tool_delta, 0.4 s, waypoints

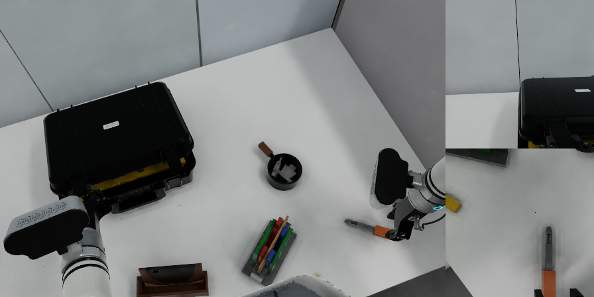R 344 781 255, 0 100 0, 30 0 96, 34. L -245 648 265, -33 54 78, 92 1 38, 25. Camera 841, 0 88 48, 100 0 0

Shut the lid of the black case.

R500500500500500500501 L454497515499502500487
